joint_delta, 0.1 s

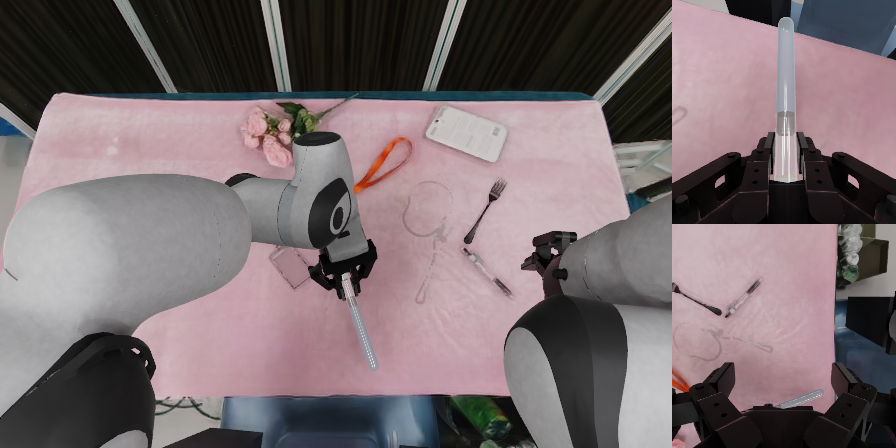R joints 0 -42 0 -152 -1 113 45, 338 -252 329, 4 -1 -100, -100 -1 -4, 85. L joints -2 24 -22 -125 -16 123 98, 386 -11 76, -49 -20 -85, -40 92 2, 19. Camera 225 -3 866, 35 3 -94, 8 -100 0

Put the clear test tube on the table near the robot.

L483554492512496536507481
